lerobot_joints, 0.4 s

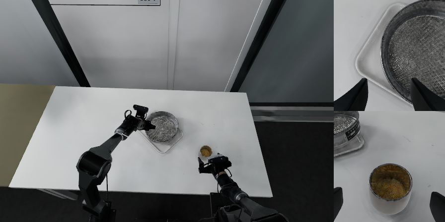R joints 17 68 -4 -2 -29 3, 255 -224 104, 83 21 -51, 25 -97 0, 100. L joints -22 105 -76 6 37 -13, 426 136 128, 46 -10 -88, -22 -98 -1, 48. Camera -93 0 1058, 55 1 -83, 3 -100 2
{"right_j1.pos": 16.9, "right_j2.pos": 67.8, "right_j3.pos": -3.7, "right_j4.pos": -1.6, "right_j5.pos": -28.8, "right_j6.pos": 2.6, "right_grip.pos": 100, "left_j1.pos": -21.6, "left_j2.pos": 105.1, "left_j3.pos": -75.9, "left_j4.pos": 5.6, "left_j5.pos": 36.6, "left_j6.pos": -12.9, "left_grip.pos": 48}

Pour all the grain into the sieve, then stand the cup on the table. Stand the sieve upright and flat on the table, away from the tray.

{"right_j1.pos": 16.7, "right_j2.pos": 88.8, "right_j3.pos": -4.0, "right_j4.pos": -1.3, "right_j5.pos": -49.1, "right_j6.pos": 2.2, "right_grip.pos": 100, "left_j1.pos": -19.7, "left_j2.pos": 113.3, "left_j3.pos": -78.5, "left_j4.pos": 5.0, "left_j5.pos": 30.2, "left_j6.pos": -11.3, "left_grip.pos": 48}
